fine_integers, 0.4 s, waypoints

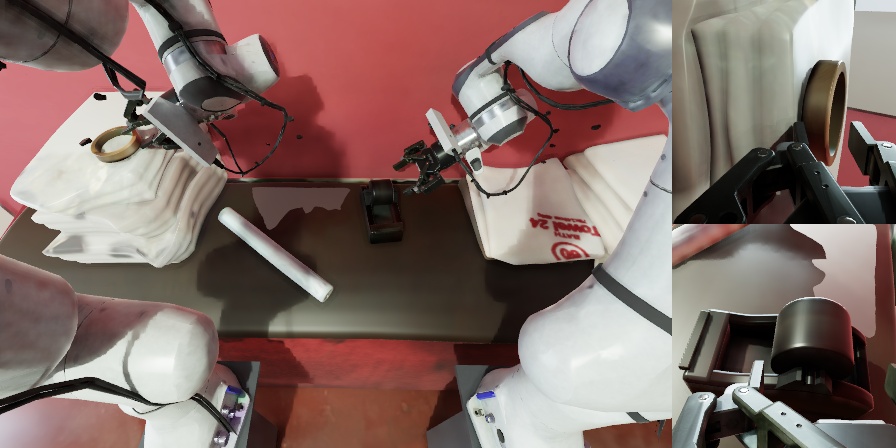R 522 -119 120, -12 79 -61, 97 21 8, 88. L 426 455 336, 0 89 -46, -6 46 88, 36. Camera -117 28 728, 63 3 -78, 2 -100 -2
52176,-11855,12022,-14385,-18598,-8012,8832,42613,45523,33562,-869,26623,16100,3556

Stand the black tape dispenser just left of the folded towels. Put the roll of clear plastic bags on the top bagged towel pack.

49642,-11629,14579,-12312,-22023,-6808,8840,41742,40049,35014,-1477,28900,11446,3548
